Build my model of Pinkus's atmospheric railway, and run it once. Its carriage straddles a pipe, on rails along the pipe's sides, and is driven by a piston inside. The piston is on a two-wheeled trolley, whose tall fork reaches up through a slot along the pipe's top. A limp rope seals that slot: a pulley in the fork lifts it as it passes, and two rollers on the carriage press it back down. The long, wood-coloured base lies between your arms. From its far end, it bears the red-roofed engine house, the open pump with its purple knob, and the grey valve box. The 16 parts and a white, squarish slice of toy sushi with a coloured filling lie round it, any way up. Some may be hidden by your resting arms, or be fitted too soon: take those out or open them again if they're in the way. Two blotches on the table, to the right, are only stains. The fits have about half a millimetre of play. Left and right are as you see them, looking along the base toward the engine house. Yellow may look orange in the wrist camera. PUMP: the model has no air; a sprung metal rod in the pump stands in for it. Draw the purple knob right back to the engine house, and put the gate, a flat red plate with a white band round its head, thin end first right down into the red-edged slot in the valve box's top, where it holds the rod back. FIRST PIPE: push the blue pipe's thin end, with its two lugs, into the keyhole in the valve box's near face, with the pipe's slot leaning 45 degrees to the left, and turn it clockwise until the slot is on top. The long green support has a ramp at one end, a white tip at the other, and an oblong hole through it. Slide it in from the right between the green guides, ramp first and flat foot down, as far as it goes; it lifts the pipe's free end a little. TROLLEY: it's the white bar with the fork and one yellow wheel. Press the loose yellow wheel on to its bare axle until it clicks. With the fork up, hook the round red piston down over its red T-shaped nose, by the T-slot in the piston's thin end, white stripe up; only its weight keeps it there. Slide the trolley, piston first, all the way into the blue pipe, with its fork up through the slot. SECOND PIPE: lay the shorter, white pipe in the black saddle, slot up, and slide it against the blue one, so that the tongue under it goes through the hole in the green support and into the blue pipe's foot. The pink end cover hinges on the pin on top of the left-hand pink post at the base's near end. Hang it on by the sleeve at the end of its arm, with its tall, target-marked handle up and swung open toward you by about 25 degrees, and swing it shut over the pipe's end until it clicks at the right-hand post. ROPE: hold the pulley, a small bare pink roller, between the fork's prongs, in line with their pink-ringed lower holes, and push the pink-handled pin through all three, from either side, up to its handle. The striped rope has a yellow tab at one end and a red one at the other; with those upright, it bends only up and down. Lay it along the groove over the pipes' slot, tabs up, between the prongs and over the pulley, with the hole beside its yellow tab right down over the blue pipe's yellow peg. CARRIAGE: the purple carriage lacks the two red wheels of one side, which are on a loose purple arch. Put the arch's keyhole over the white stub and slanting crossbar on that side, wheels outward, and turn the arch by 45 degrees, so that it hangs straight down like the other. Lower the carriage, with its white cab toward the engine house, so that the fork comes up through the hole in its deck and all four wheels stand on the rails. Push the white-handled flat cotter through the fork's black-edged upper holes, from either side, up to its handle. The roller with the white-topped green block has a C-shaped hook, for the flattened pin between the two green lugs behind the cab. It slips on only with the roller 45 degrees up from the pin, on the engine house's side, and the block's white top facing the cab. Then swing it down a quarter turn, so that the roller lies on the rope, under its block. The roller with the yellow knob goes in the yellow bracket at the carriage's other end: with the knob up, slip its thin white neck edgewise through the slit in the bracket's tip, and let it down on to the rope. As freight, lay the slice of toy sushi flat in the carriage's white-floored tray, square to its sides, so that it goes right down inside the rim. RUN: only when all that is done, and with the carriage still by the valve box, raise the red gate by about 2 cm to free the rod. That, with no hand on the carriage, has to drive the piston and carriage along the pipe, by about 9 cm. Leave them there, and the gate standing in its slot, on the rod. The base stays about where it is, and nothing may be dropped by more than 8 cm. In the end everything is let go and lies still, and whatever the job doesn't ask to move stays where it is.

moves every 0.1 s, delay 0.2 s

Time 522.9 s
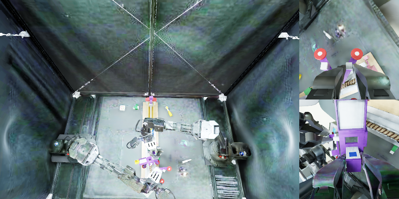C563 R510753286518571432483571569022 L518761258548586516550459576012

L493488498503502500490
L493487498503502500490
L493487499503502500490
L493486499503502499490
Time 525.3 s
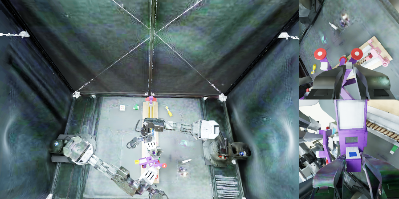C563 R510753286518571432483571569022 L510752262544586527556450566012

hold
hold
hold
hold
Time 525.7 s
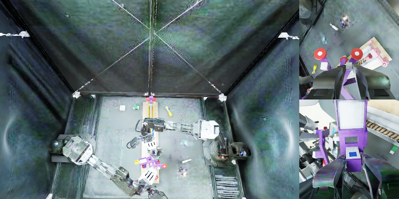C563 R510753286518571432483571569022 L510751262545585527556450566012

L499503502
L499505504501499500490
L498507506
L496509507502498501490
L496510508502498502490
L497508506
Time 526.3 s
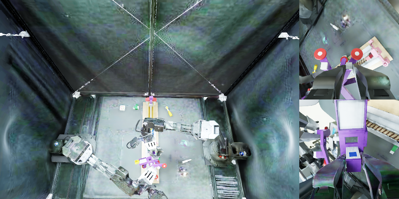C563 R510753286518571432483571569022 L509751263545585527555449566012

L498506505
L498505504
L498505504
L499503503
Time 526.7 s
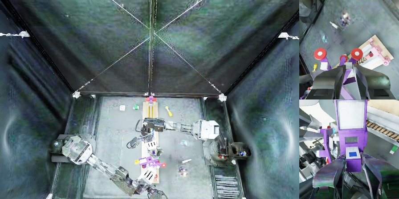C563 R510753286518571432483571569022 L509753263544585529555449566012

L500501502
L500501502
L500501502
hold
